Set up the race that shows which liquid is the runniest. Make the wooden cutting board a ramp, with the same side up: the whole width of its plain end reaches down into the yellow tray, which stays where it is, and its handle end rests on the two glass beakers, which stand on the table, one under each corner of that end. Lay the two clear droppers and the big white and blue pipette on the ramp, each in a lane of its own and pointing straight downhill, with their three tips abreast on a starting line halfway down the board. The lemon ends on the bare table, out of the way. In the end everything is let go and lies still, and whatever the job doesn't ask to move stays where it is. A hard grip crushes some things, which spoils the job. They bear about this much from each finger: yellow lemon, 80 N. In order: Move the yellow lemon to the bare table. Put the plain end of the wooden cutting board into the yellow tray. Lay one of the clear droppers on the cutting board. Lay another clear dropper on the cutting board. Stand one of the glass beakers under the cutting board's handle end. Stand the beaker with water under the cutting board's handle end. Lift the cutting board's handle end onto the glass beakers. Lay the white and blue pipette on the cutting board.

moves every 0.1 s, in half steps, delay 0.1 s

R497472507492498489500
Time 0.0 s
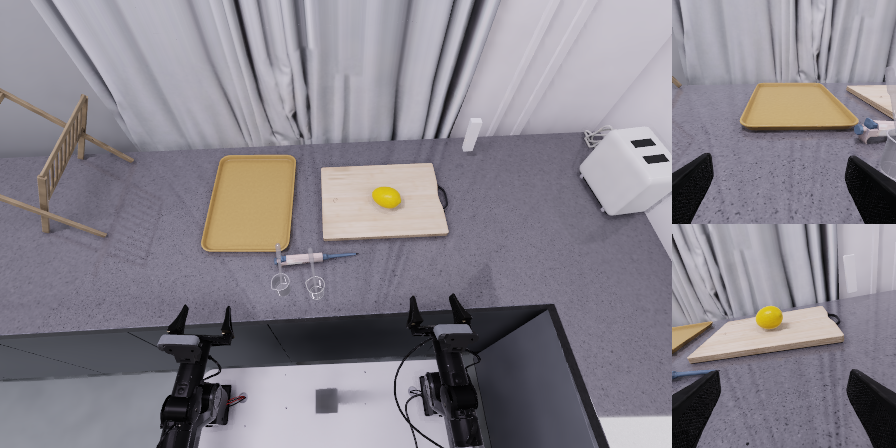C559 R556715326488505599598519510100 L417716321503508600600504497100

R492444516483496476500
R489418528478494467500
R487400536481492462500
R487406547481490460500
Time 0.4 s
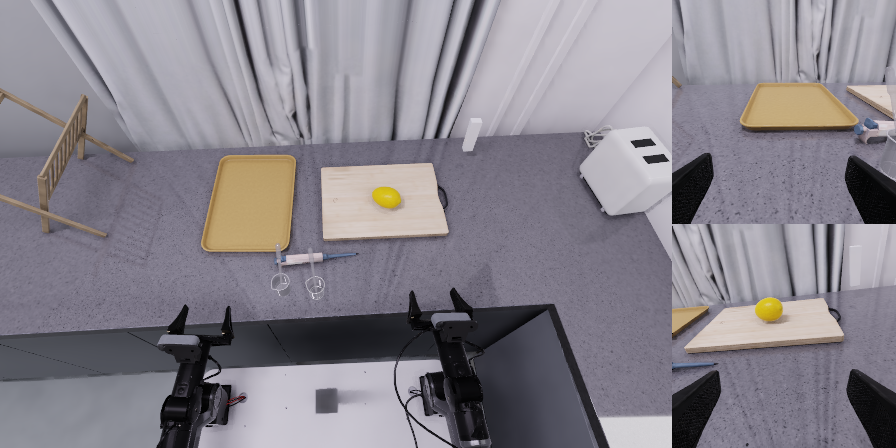C559 R555709328487518598599511511100 L417716321503508600600504497100

R485412555480488459500
R485420564479486461500
R484424570481486462500
R484434575481484462500
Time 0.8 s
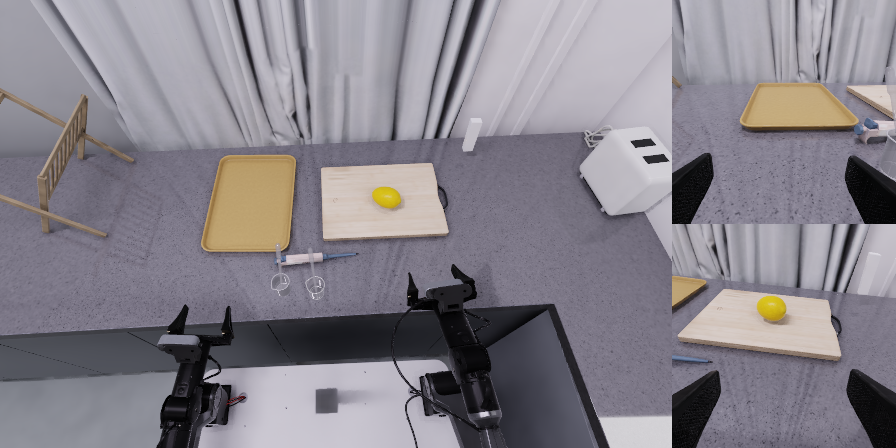C559 R553697337487534593598492517100 L417716321503508600600504497100

R481440577481484466500
R485454555489488477500
R486460558490488480500
R484462566487486476500
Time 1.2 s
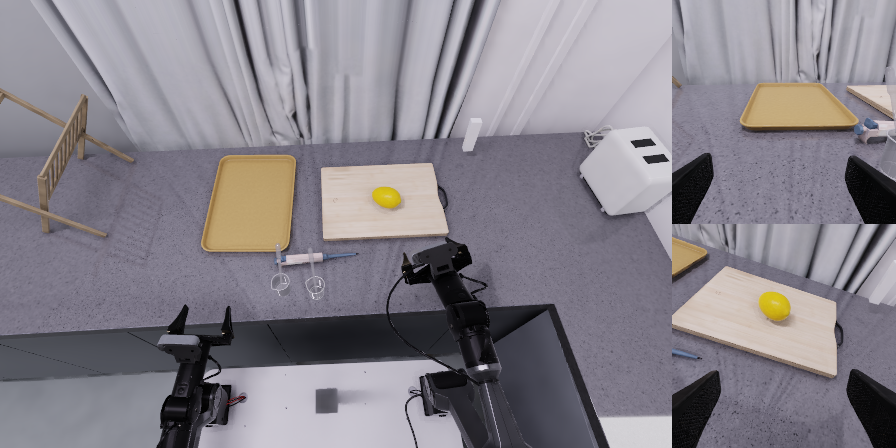C559 R550693349486549586594479527100 L417716321503508600600504497100

R488460554492486479500
R486466558491486478500
R482470565489484477500
R485470555492486480500
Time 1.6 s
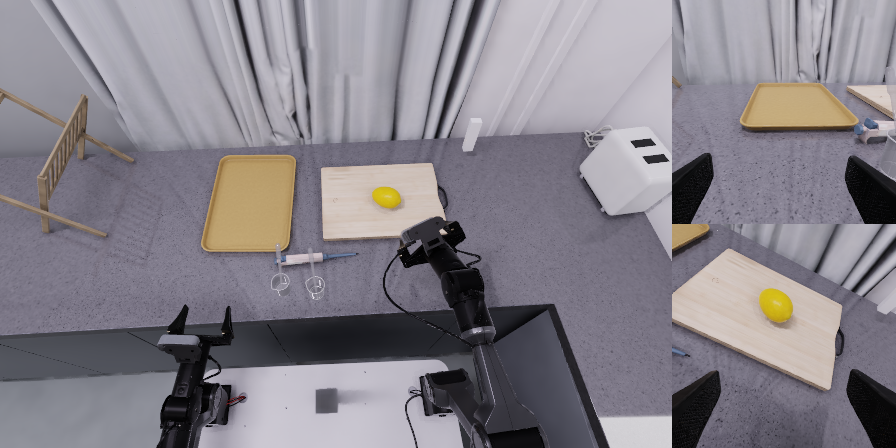C559 R548691360487559579588470537100 L417716321503508600600504497100

R484476557492484480500
R481478562491482478500
R483476554493484481500
R483482554493482481500
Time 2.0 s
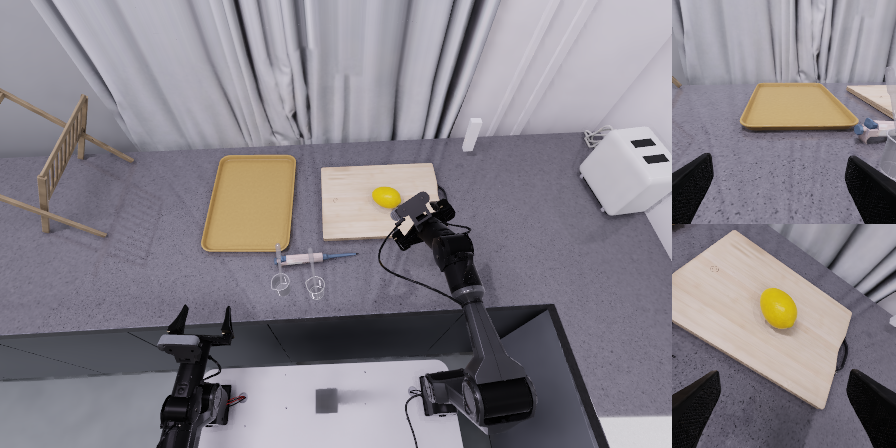C559 R546693372487568572581465548100 L417716321503508600600504497100

R482486556492482480500
R483484550493482483500
R482490547493482483500
R481492549492480480500
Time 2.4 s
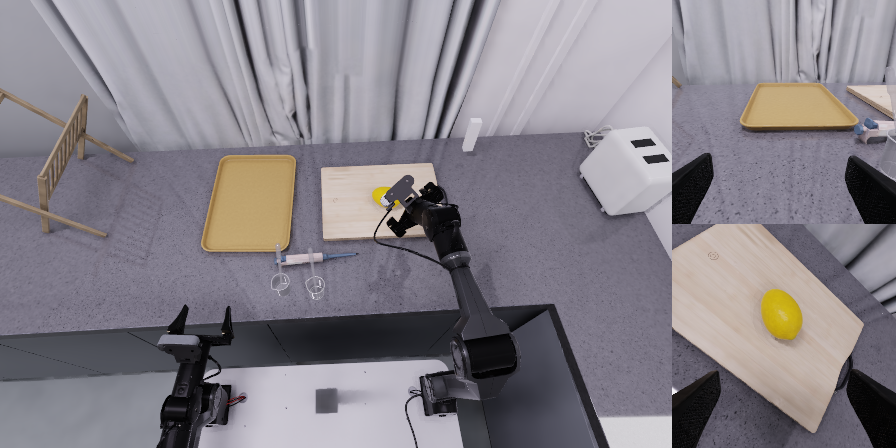C559 R543698383488576564572463558100 L417716321503508600600504497100

R482488542494482484500
R483494541493480483495
R485494540493480483495
R485490535494480484500
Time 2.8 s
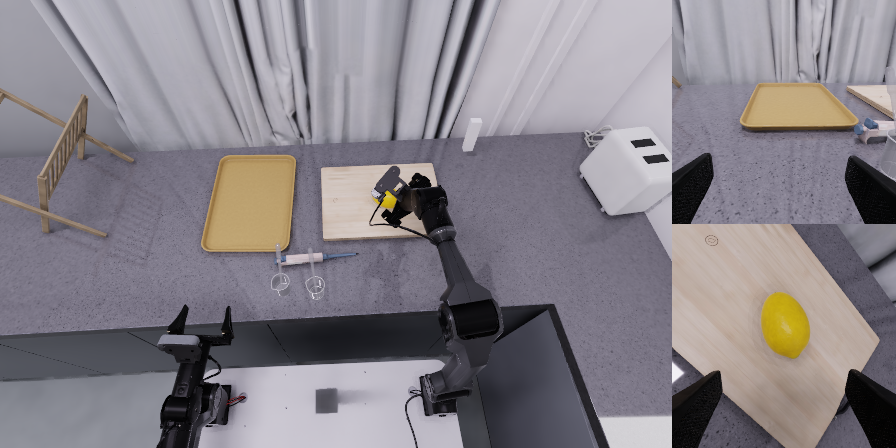C559 R540707394489583555563463568096 L417716321503508600600504497100

R490474515499486488500
R491466505502486492500
R492462503503488493500
R494460504503488493500
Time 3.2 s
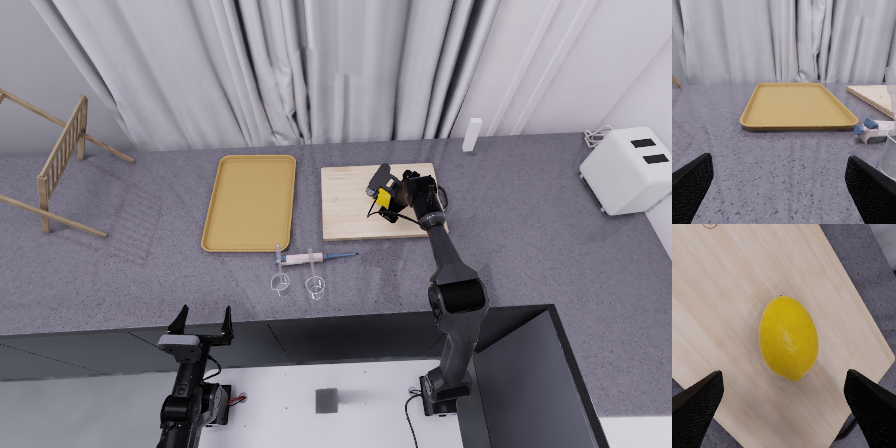C559 R538714400490587548555465576095 L417716321503508600600504497100

R494458499503490493500
R494452495503490495500
R495448493504492495500
R497444492506492496500
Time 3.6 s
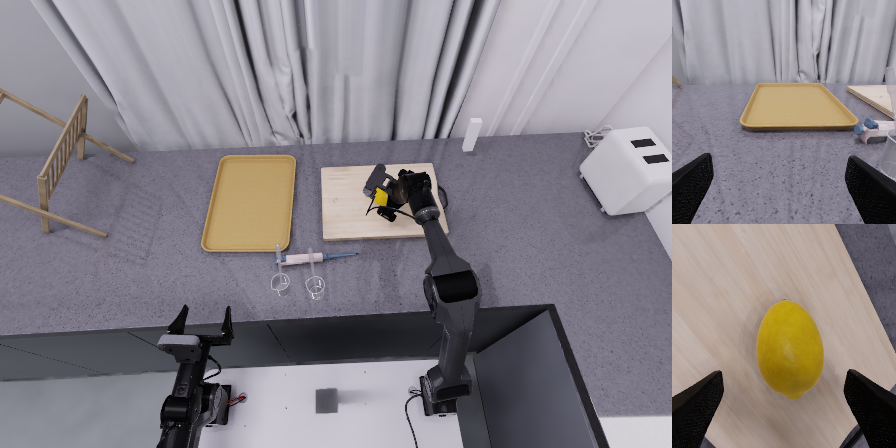C559 R537719403490589544550466579095 L417716321503508600600504497100

R496444489506492496500
R496442489506492496500
R497438488506494496500
R498434486508496497500
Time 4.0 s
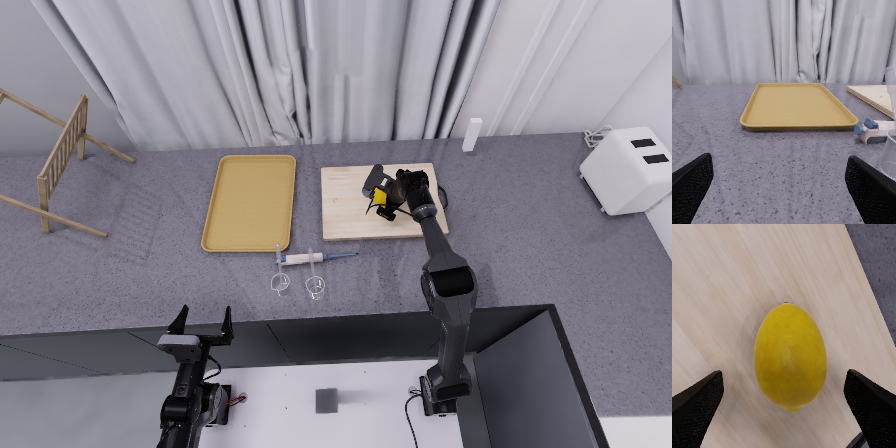C559 R537721405491590542548466581095 L417716321503508600600504497100

R498430481509496500500
R501428480509498500500
R501426480509498500500
R501426480509498500500
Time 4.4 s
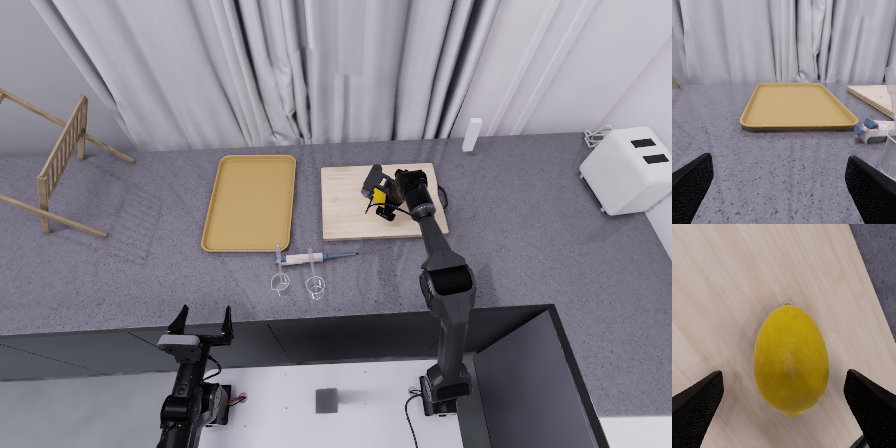C559 R537722405491590542547467582095 L417716321503508600600504497100

R500432482509498500500
R500444487509498500500
R501464494506498501500
R501484498
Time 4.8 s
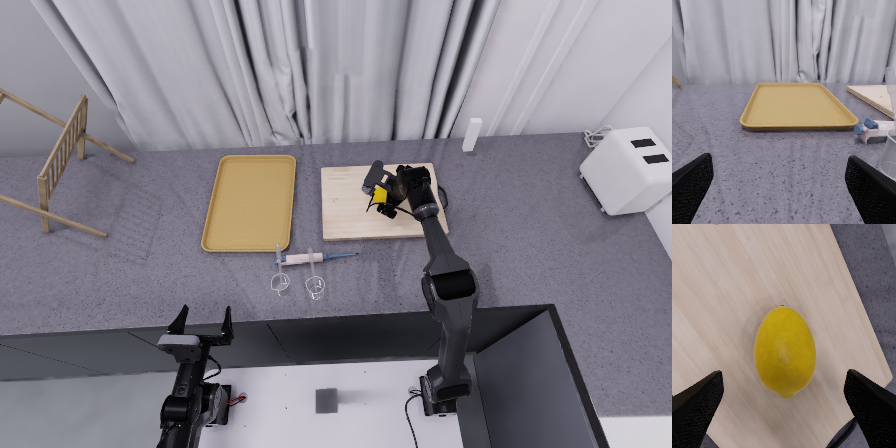C559 R536714403491589544546464581095 L417716321503508600600504497100

hold
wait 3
R498524513
R496542522502500501500
R495554529
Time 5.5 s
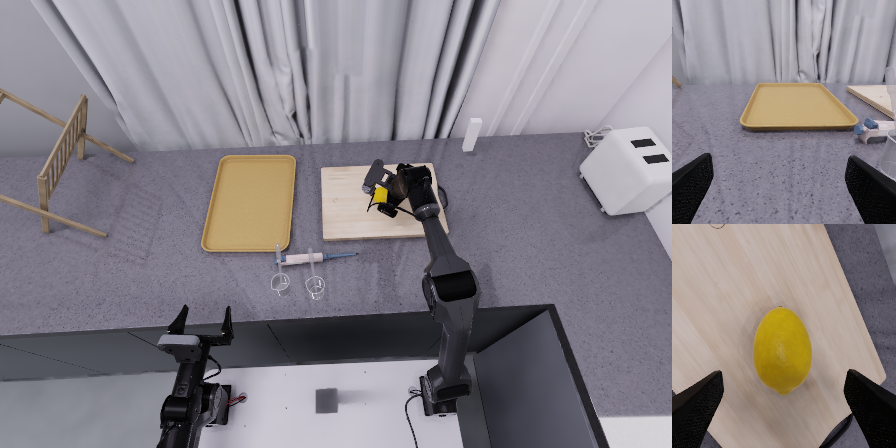C559 R536713404490588546545463581095 L417716321503508600600504497100

R496558527
R498556523
R498548519
R497542516
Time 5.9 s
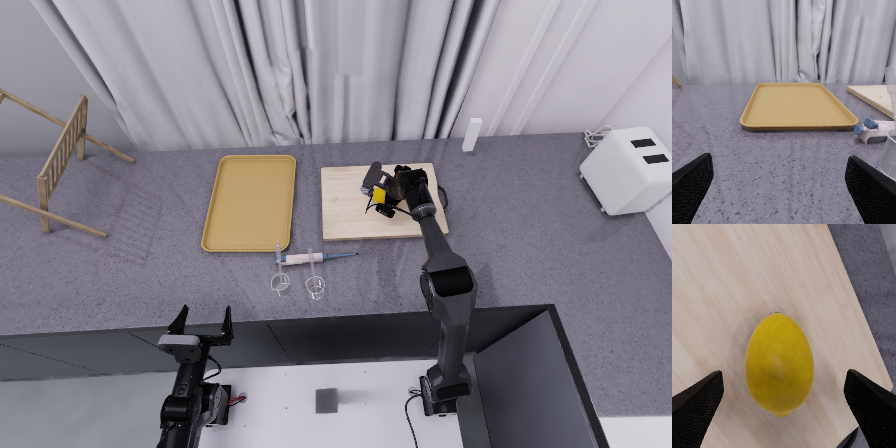C559 R536719407490588546545462581095 L417716321503508600600504497100

R498538514
R498534514
R498532513
R498532513
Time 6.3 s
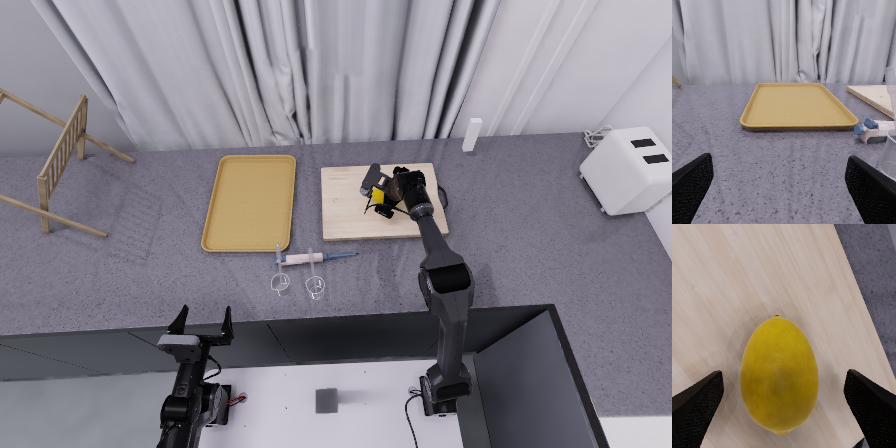C559 R536723409490588546545463581095 L417716321503508600600504497100

R498528513
R497522510
R497518507
R497514505
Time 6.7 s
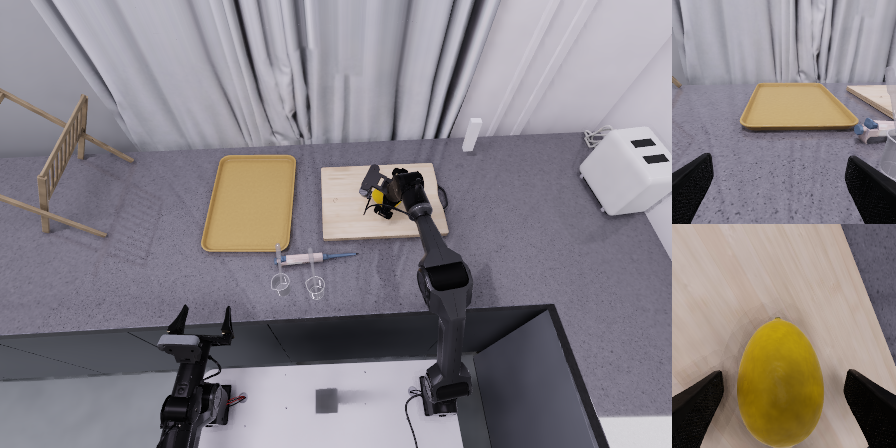C559 R535726410491588546545463581095 L417716321503508600600504497100

R500512504502500501494
R500510504502500501494
R500512504500500500488
R499510502500500500488
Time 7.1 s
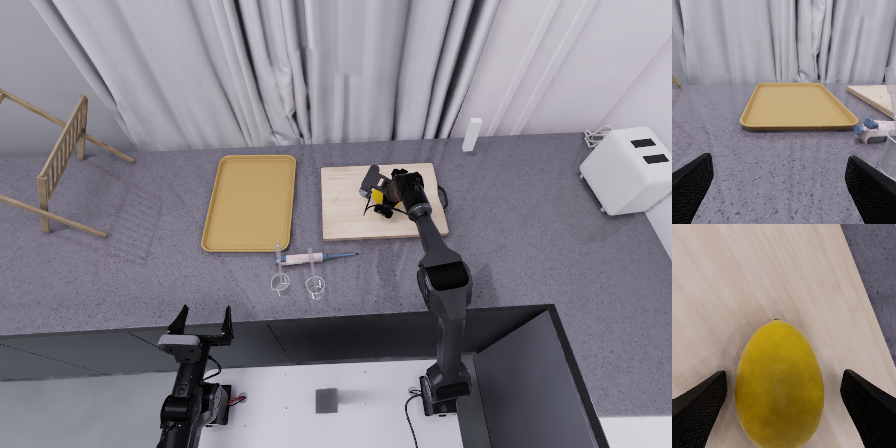C559 R535726411490588546545462581087 L417716321503508600600504497100

R500508500500500500488
R500506500500502500488
R500502500500502500488
R500500500500500500488
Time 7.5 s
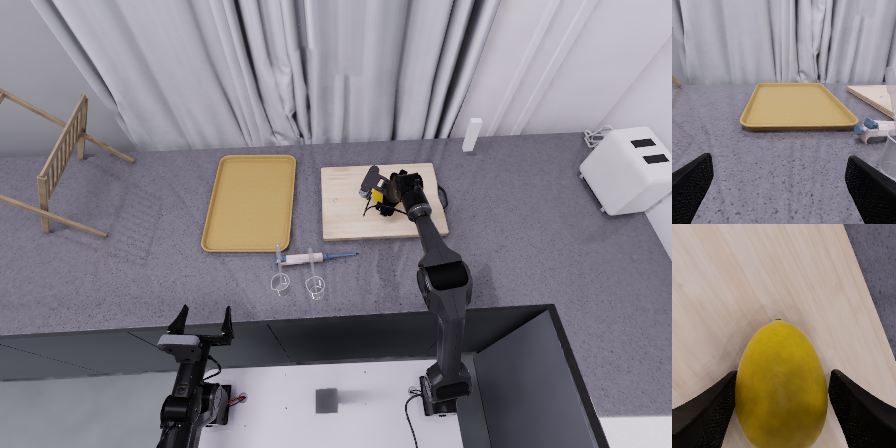C559 R535727411490588546545462581068 L417716321503508600600504497100

R500500500500500500488
R500500500500500500488
R500500500500500500488
R500500500500500500488
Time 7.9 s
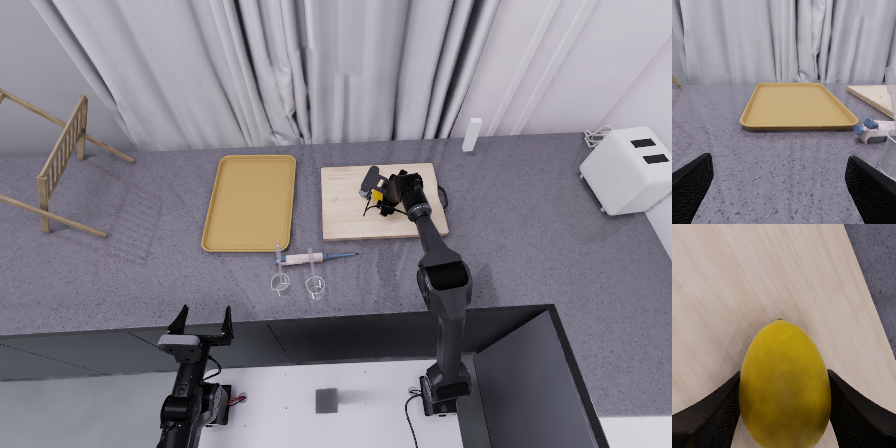C559 R535727411490588546545462581059 L417716321503508600600504497100

R500500500500500500494
R500500500500500500494
R500500500500500500494
R500500500500500500504
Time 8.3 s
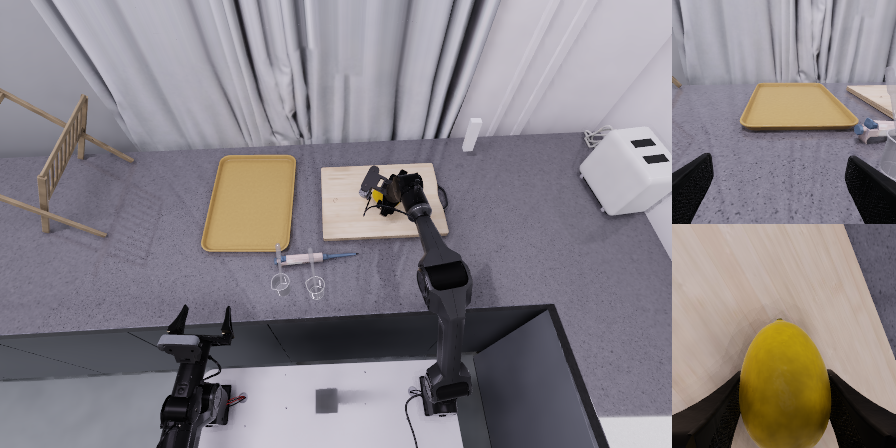C559 R535727411490588546545462581059 L417716321503508600600504497100

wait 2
R520474494 L510458516492504494500
R544448488500502500500 L519416529486510487500
R559444484498504499500 L527394542485512484500
R568442484 L529394547490512484500
R564442486504506500500 L529408550488510483500
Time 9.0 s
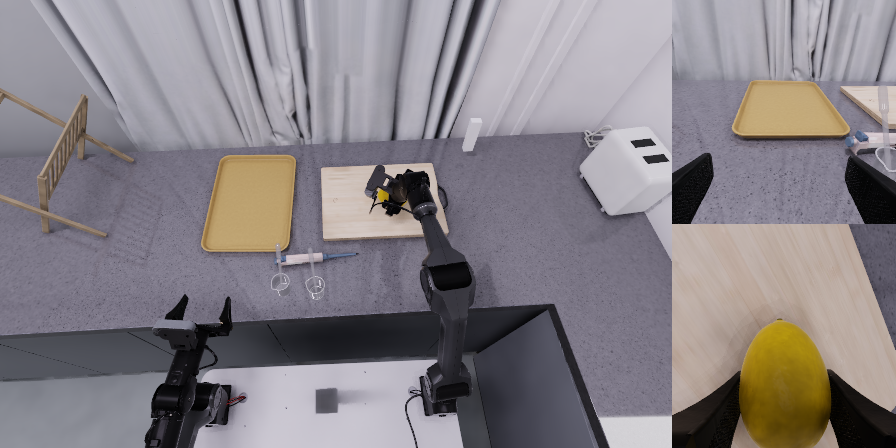C559 R541725409492590544546464582059 L419707325507516598600499493100

R542450491506504501500 L521436535493508488500
R543460489506504501500 L523440540493508488500
R552470485504506502500 L528440549493508488500
R564474482504506502500 L533428560491510487500
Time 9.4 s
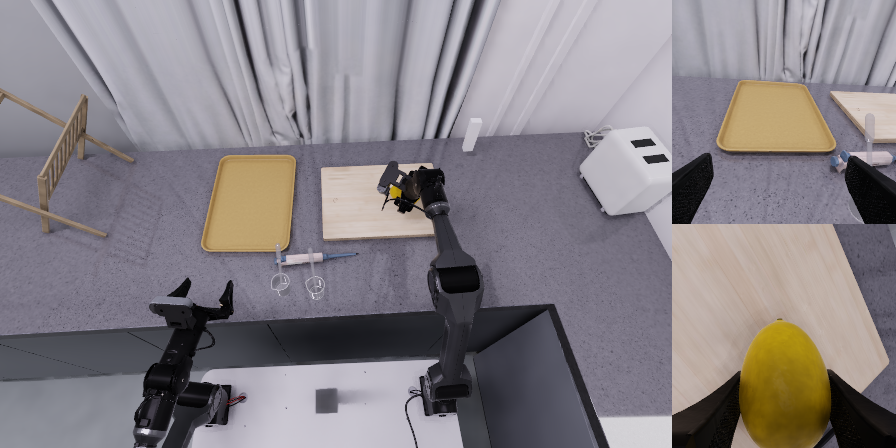C559 R549721408494589545548463580059 L422698332512523597599493490100

R548476488504506502500 L526440543496506489500
R547478489504506502500 L528446544494506488500
R552480489504506502500 L534448554493508488500
R562482487504508502500 L540442566492508489500
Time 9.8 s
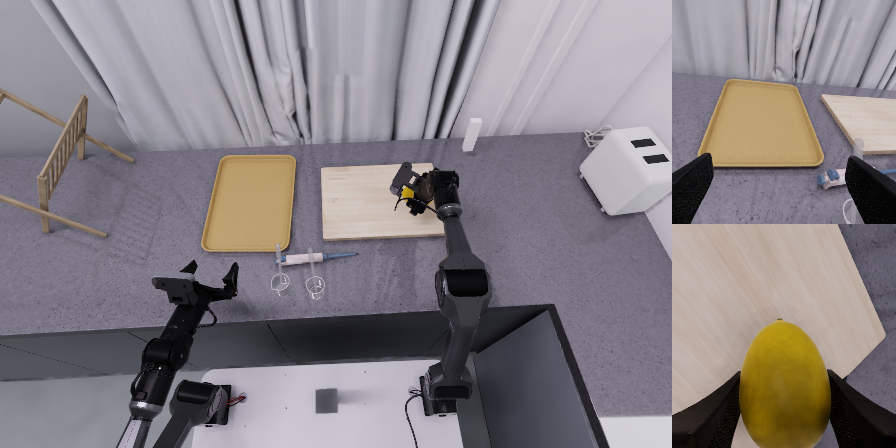C559 R558720406495590544551464578059 L426692340516529594598487487100

R547482489506506501500 L529450547497506492500
R548482492506506501500 L531456546496506489500
R552482489506506501500 L538460556495506491500
R562482487505508503500 L546450566494508488500
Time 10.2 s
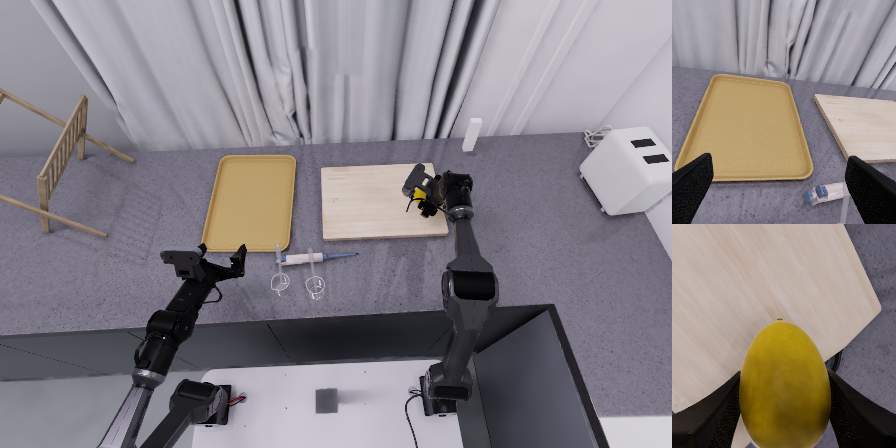C559 R566720404497590544554464576059 L431688350520535592597482486100

R546482491505506503500 L534456545498506490500
R546482491505506503500 L535462543497506492500
R551482491505506503500 L542460551497508492500
R562484487504508500500 L550460562496508489500
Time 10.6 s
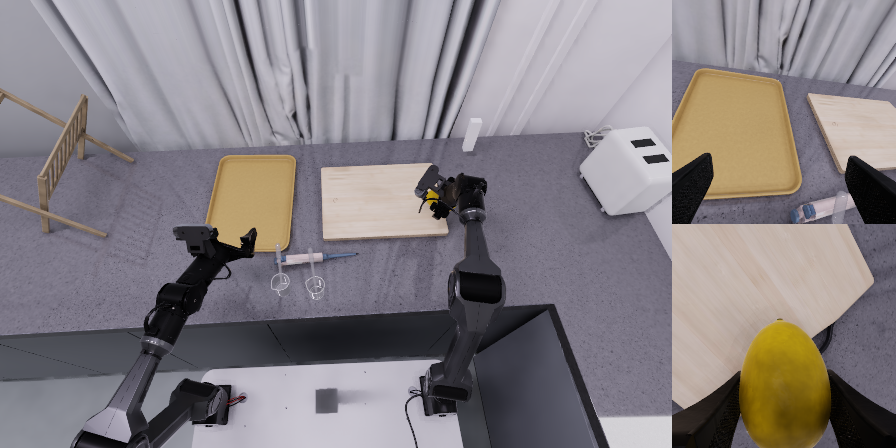C559 R575721402498589545557464574059 L437688360524541588596478485100

R546484491504506500500 L536462540500506491500
R546484491504506500500 L539464539500506491500
R551484491505506503500 L545464544499506488500
R562484487505508503500 L556464555497506488500
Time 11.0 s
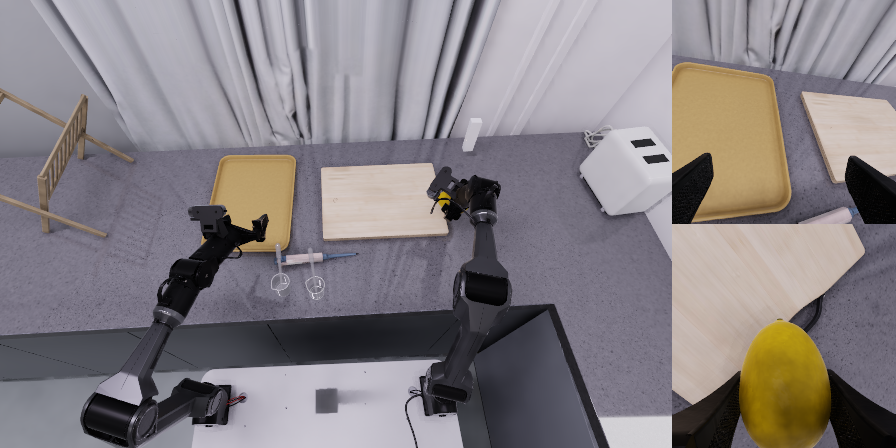C559 R584721400501589545559464572059 L443689370527546585595474484100

R545484490504506502500 L539462534501504489500
R545486490504506502500 L540464532501504489500
R549488490504508502500 L546466538501506489500
R562488487504508502500 L555468548501506489500
